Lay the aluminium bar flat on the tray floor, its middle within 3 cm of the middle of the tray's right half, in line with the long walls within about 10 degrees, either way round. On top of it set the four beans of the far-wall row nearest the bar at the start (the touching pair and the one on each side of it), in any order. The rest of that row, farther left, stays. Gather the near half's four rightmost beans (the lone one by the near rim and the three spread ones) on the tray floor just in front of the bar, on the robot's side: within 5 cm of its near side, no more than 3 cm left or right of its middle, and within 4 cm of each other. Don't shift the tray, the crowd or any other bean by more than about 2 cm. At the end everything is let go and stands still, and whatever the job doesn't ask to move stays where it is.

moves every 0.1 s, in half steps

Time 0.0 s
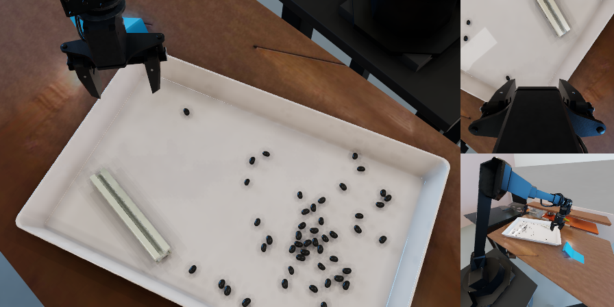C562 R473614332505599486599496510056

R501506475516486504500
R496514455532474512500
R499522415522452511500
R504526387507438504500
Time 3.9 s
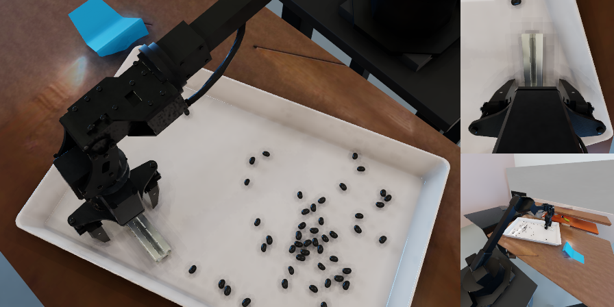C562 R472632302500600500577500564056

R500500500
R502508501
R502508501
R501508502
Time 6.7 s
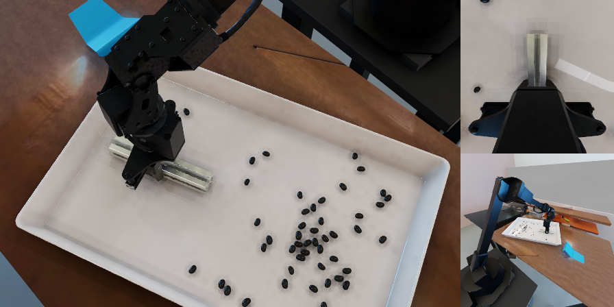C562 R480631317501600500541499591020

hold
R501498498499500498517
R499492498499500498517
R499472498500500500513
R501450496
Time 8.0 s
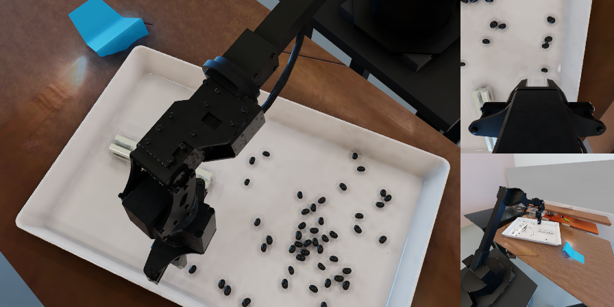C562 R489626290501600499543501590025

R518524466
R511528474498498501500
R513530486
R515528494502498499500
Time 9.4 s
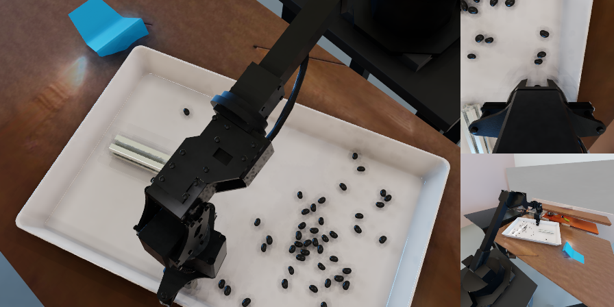C562 R491631287501600499542500591025

R501504502
hold
R500502500502500499482
R500502500499500498482
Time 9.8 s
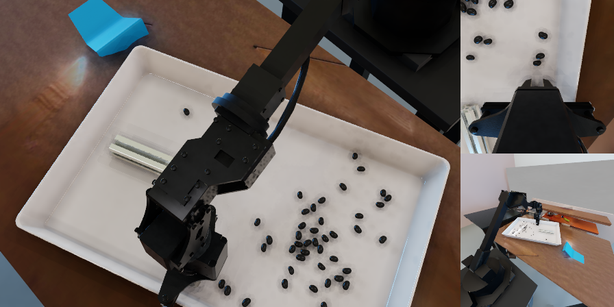C562 R491632286501600499542501591012

R501502502499500498492
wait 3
R499480502
R498456501
R472448535497498503500
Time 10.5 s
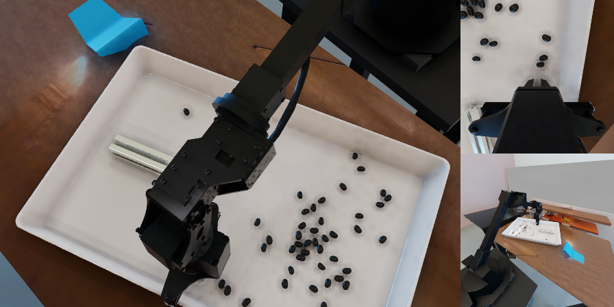C562 R492631288503600501540497592008

R446442569493496506500
R436444599495498505500
R422448617495502505500
R431464610495502505500
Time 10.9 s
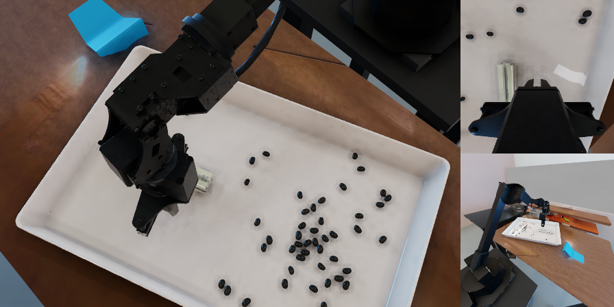C562 R483625306504600502535497594008

R439476600496502507500
R457496570497500505500
R469508546
R480508526
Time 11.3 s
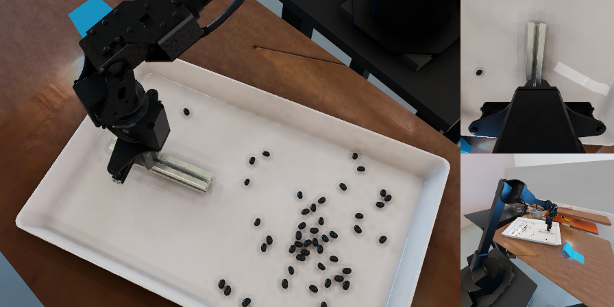C562 R477626317503600500534498594008

R484502519
R485498514
R487496512
R491496511
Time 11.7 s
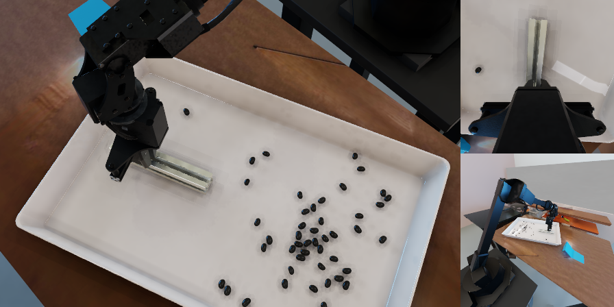C562 R476626317502600500534500594008

R491496511
R491496511
R494496508
R493496506
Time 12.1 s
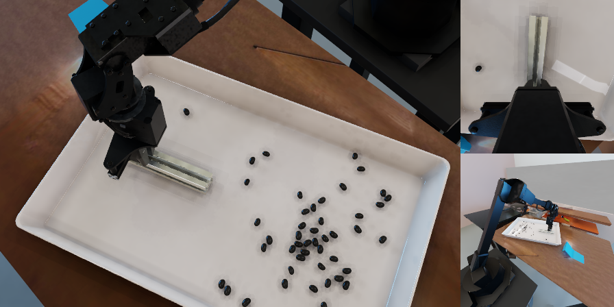C562 R476626318501600499534500594008

R495496505
R497496503
R498496501
hold
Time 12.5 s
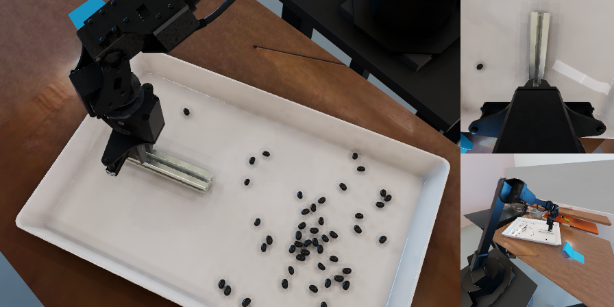C562 R475626319501600499535500594008

hold
R498488501500500500517
R498482499500500500517
R497474497499500502510
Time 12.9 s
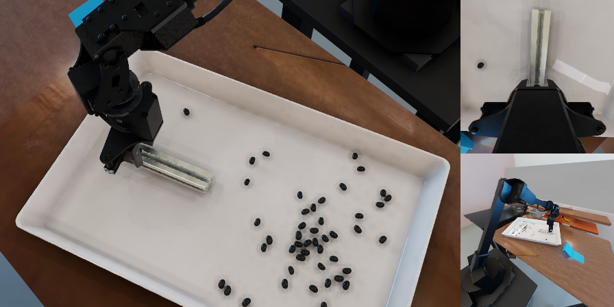C562 R475626319502600499535500594024

R498468494
R524474460
R545474423499502502500
R561486404500502500500
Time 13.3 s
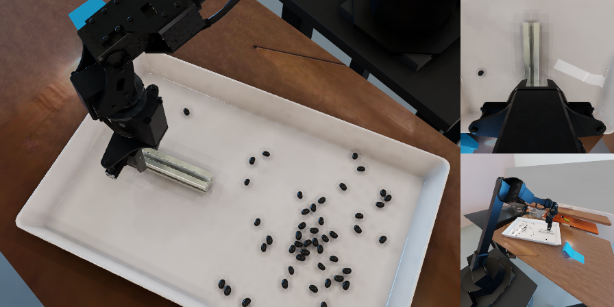C562 R478623314502600499540500591024

R575500388
R573510390500496500500
R572514395502500499500
R568514402
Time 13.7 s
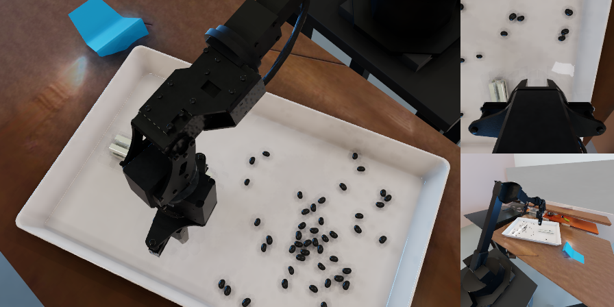C562 R490624295501600499542500591024

R565514411500498500500
R550512434
R537512454
R523520471
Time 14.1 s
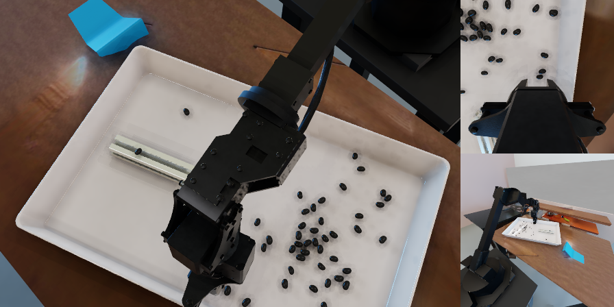C562 R497628284502600500543500591024

R518528476
R514526482
R515520486
R509508489
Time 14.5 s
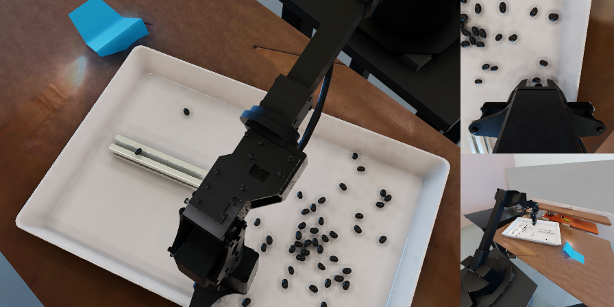C562 R498631284502600500543499590024

R511506489
R511506489
R511506489
R512506490
R512506490
R510506491
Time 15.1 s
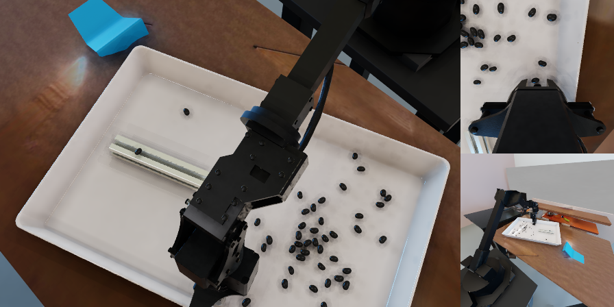C562 R498631283502600500543499590024

R510506493
R507504496
R504502499
hold
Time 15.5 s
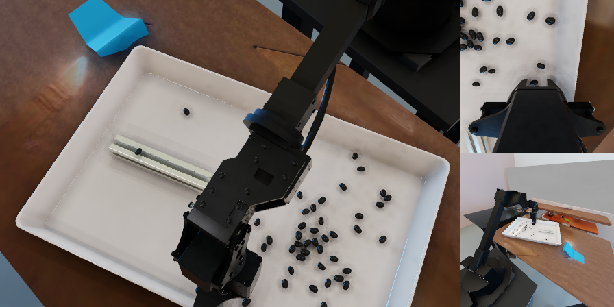C562 R499631283501600500542500591024

R502502499500500500482
R502502499500500500482
R503502503502500499492
R499502504
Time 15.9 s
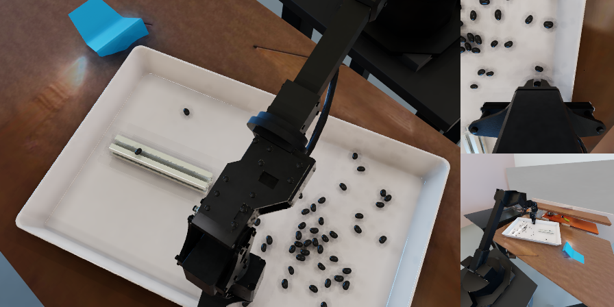C562 R499631282501600499542501591009

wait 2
R499480502
R499458502
R471444537496502501500
R443438570491502505500
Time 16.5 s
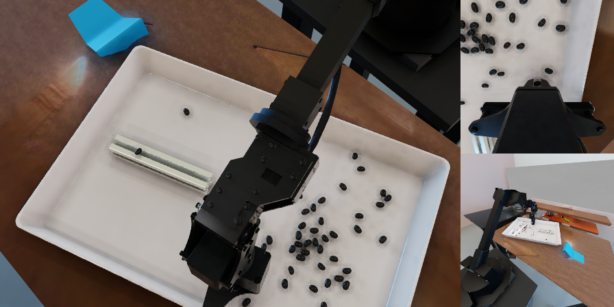C562 R501630286504600504539495592009

R428436599491502507500
R413440620491508507500
R420458616491508507500
R429472605493506506500
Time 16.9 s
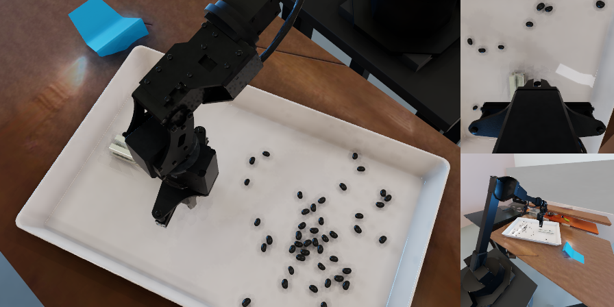C562 R488625307504600502538496592009

R448492573495506505500
R463508546495506505500
R476506527495502505500
R480500518497502505500
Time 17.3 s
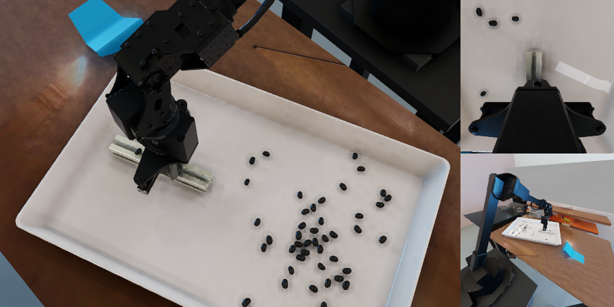C562 R484626314503600501539498592009

R480494516497504503500
R481494514497504503500
R481494516497506503500
R483494513497504503500
R483494513
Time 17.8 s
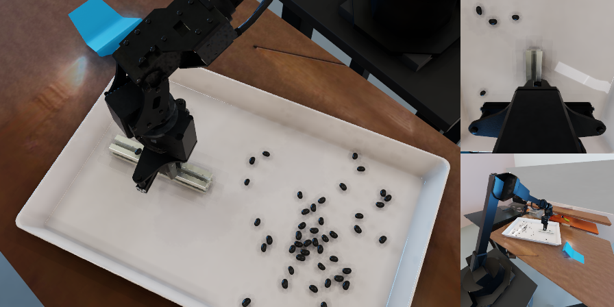C562 R484626314503600500539499592009

R483494513499504504500
R489496511
R495496505
R496494501
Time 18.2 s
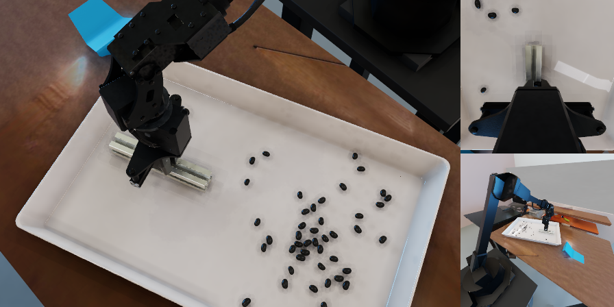C562 R482626315502600499541500591009

R498496501
hold
R498490501498500501516
R498482499498500501516
R497472497499500502510
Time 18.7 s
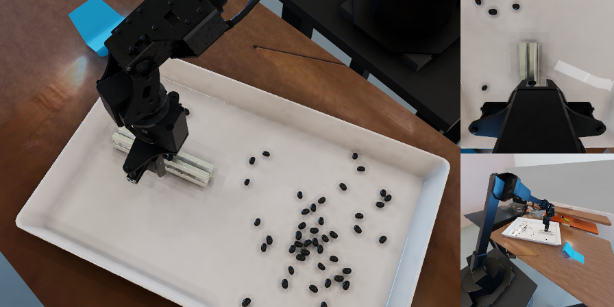C562 R481626316502600499542500591024

R498468494
R521474465500528500500
R540480435500556500500
R548488420501566502500
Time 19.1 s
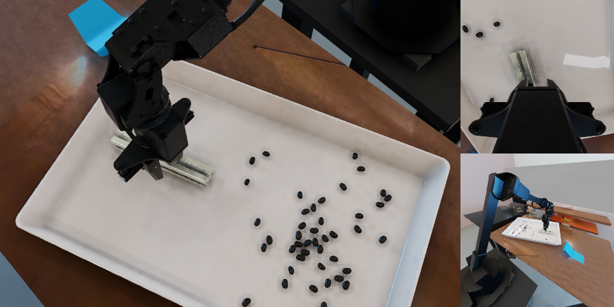C562 R484624312502600499570499571024

R561492404501570502500
R561496406501572502500
R560504411500572500500
R556506412501572502500
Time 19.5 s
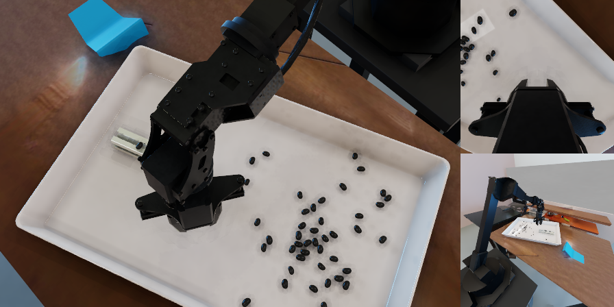C562 R493624296502600499599499517024

R555506414503572503500
R555510420502566501500
R554510425501558502500
R543510445500542500500
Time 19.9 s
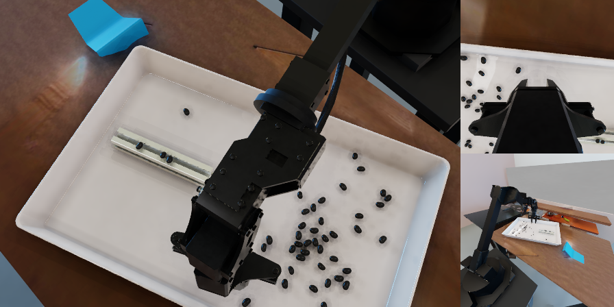C562 R501627283501600500594499465024

R534508459500524500500
R524514468499510502500
R519520472497498503500
R518524483
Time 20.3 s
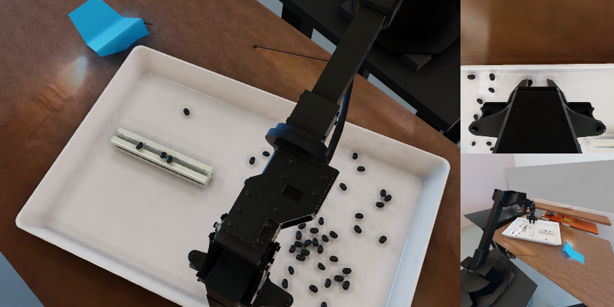C562 R503631280501600501590499457024

R515520487
R516512491
R516506491
R516504491
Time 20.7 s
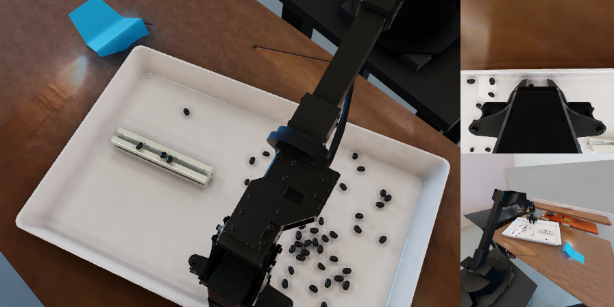C562 R503631279500600499590500457024

R514504492
R516504491
R516504491
R515504494
R513504494
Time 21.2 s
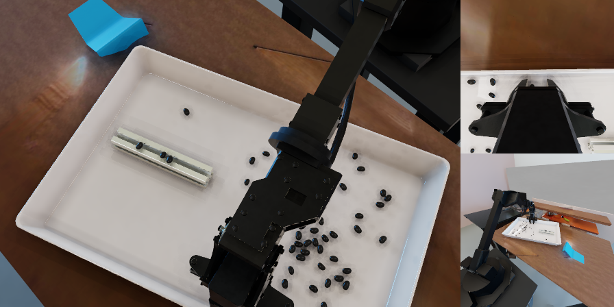C562 R503631279500600499590500457024

R511504495
R508502498
R506504498
R504504499
hold
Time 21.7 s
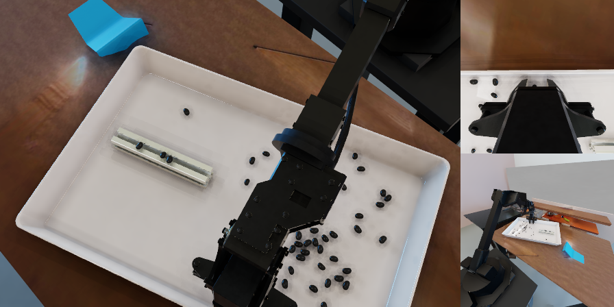C562 R504631278499600499591500458024

R500502500502500499482
R502502501501500498482
R497502503502502499492
R487502506
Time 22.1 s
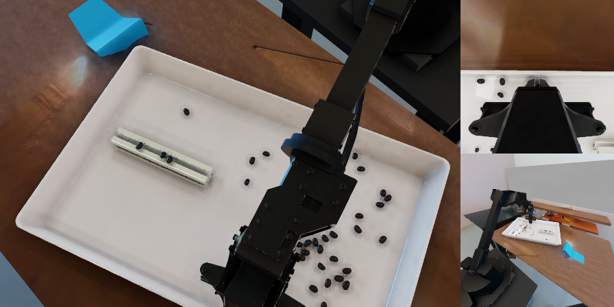C562 R506631277499600499591500460006

R492502502
R493500504
R495478504
R496456501500500500500
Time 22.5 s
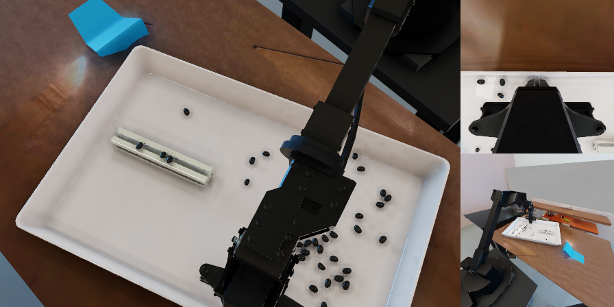C562 R506631278500600501591500459006

R475446536496496501500
R453438569493494504500
R439436602493496504500
R434436614491494507500
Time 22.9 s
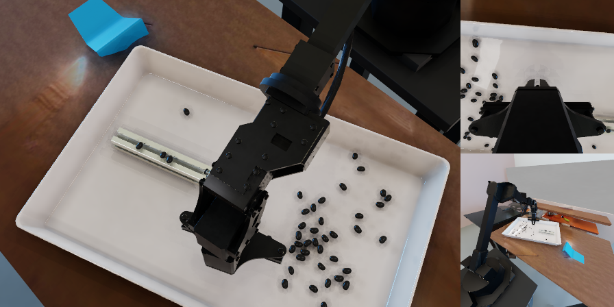C562 R500627293503600504594499466006

R445454609491496505500
R454468596490496503500
R466490565492498502500
R476506540495502504500
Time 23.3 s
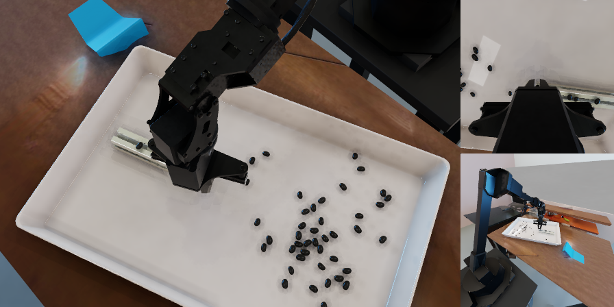C562 R493626309503600502595498470006

R486506523
R488500516
R489496513
R493494510
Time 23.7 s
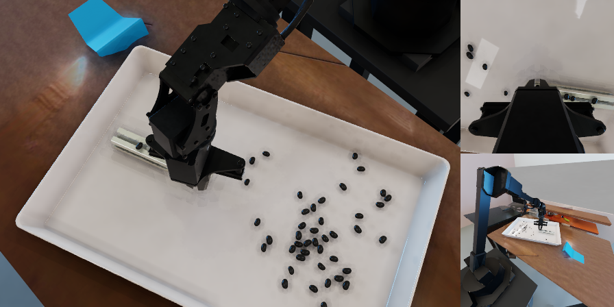C562 R492626310501600500596499471006

R493494510
R493492510
R493494510
R493492510
R494494508
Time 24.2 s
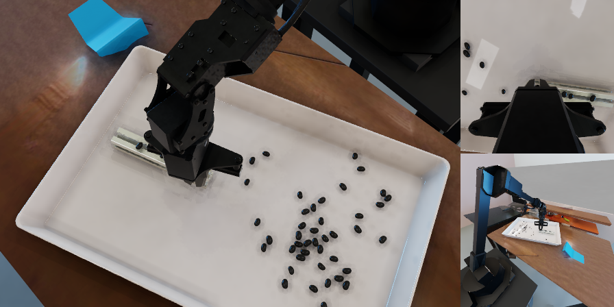C562 R492626311501600500595499470006

R497496503
R498496499
R499496498
R499496498
hold
R503490503
R505484505499500498500
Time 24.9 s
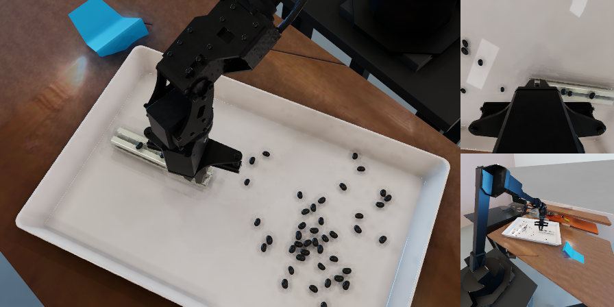C562 R492626312502600500595498470006

R501488504500498500500
R498494499497498503500
R499494498
R501494498
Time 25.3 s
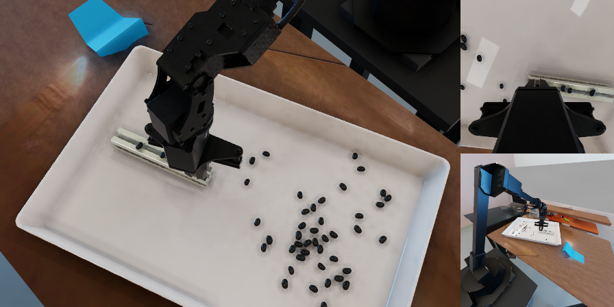C562 R492626313502600500595498470006

R501494496
R499494496
R499494496
R499494496
R499494496
R499496498
R501498496
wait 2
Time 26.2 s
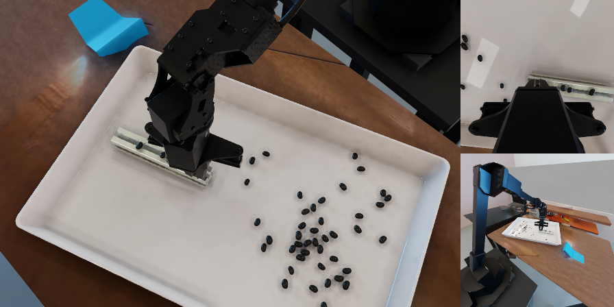C562 R492626313502600500595498470006

R501498504504502499507
R500498508506502500507
R499488504502502501505
R495474497
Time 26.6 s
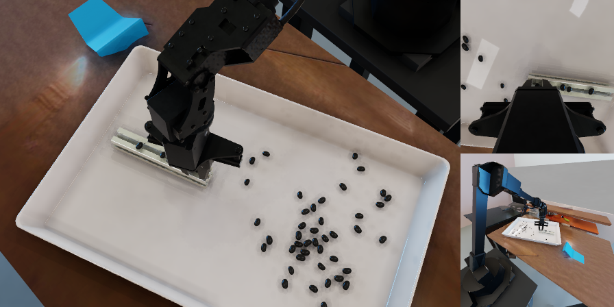C562 R492625313502600499595498470013

R539472489501494502512
R583478483499488504512
R580518488501488502506
R560554485502486499500
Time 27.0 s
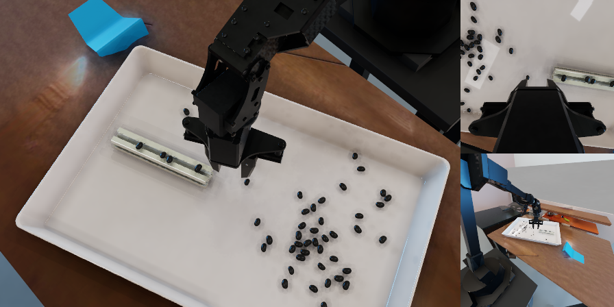C562 R503623312500600498596500474024

R533556499506494498500
R519544501
R510532499
R507530502
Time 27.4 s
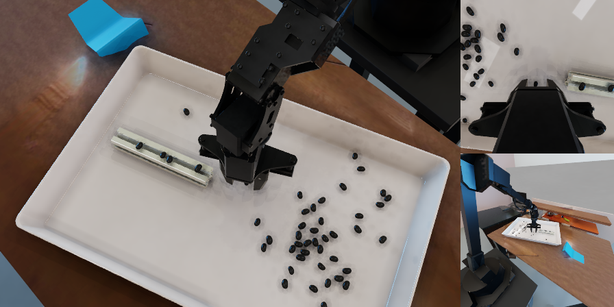C562 R505630312501600499597499474024

R506520500
R506512500
R504508501
R504508501
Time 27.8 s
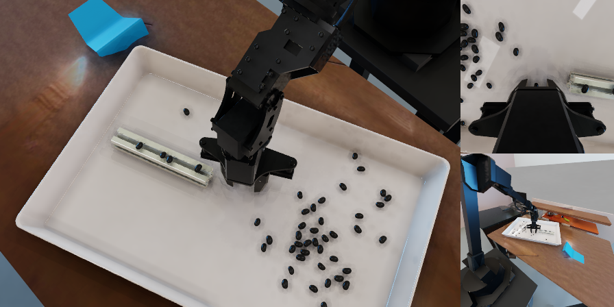C562 R505631312501600500597499474024

R506508498
R504506501
R502504501
R502504499
R502504499
hold
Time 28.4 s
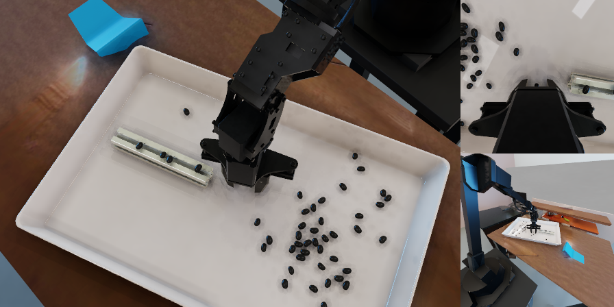C562 R506631312500600500597500475024

R502502499500500500481
R502502499500500500481
R501502502499500498492
R497500505
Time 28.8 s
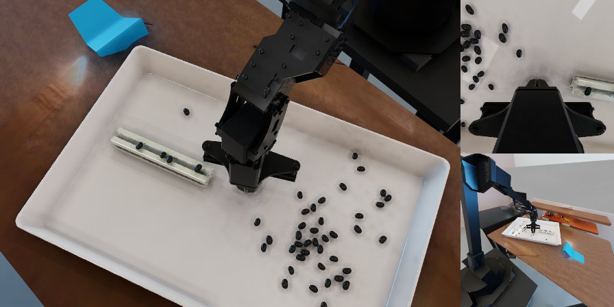C562 R506631311500600500597500475005

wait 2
R498482501500500500507
R498460499
R474442511499506502500
R451430524497514503500
R423444538495518504500
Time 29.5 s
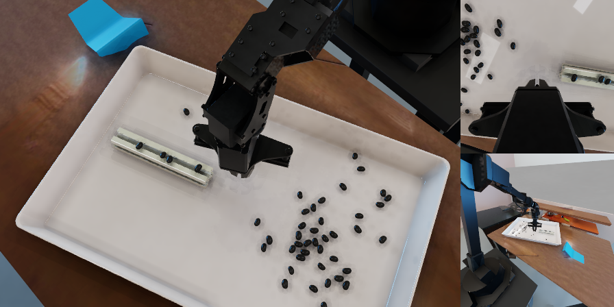C562 R502625314502600502596499472005

R407470553497522503500
R413492553499522502500
R422504547498520501500
R443512533497514503500
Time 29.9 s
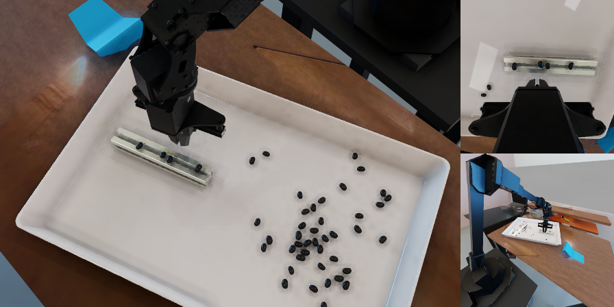C562 R487625323501600501591499460005

R458514520497510505500
R478520510
R487528506498500501500
R493522506
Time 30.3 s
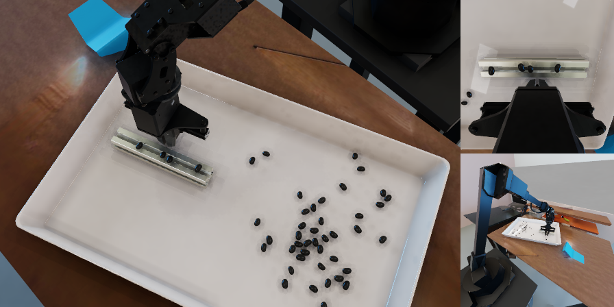C562 R484630325502600501590499457005

R495512504
R494500502
R493496504
R494496502
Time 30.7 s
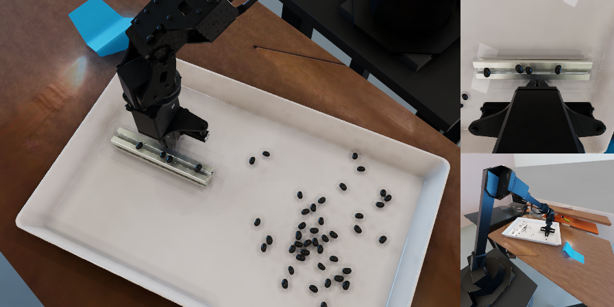C562 R483631326502600501590499457005

R494496502
R494496502
R494496502
R495496504
R497496503
R499496502
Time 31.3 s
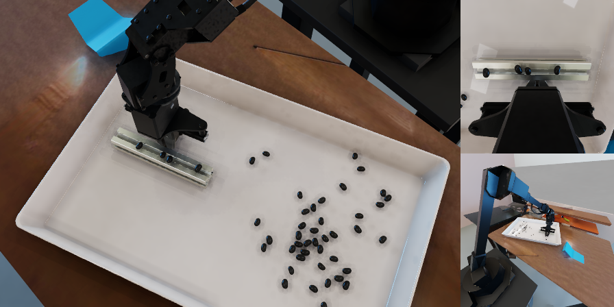C562 R483631326501600501591499457005

R498496501
hold
hold
hold
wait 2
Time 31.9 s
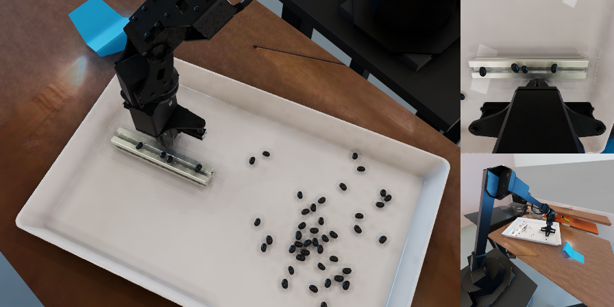C562 R483631326501600501590499457005

R502494499500500500514
R504490501500500500508
R502480499
R496470495499500502500
